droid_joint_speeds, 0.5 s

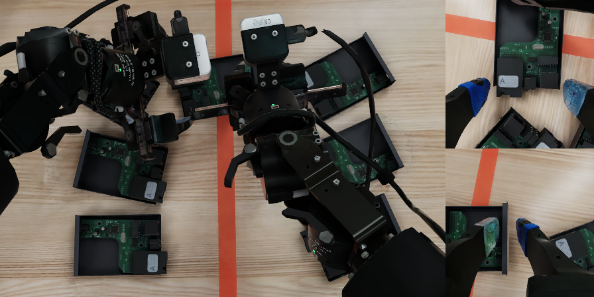R joints 21 6 -48 54 33 -25 -17, 365 -40 27, 69 10 -72, 15 -99 1, 16. L joints -46 -16 75 32 -15 -42 1, 341 48 22, 14 -52 -84, -98 -17 -5, 70. Camera 152 -7 705, 17 1 -99, -1 -100 -1

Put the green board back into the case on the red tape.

[-0.07, 0.17, -0.03, 0.45, -0.04, -0.17, -0.26, 0.54, 0.06, -0.34, -0.12, 0.67, -0.25, 0.02, 0.47, 0.14]
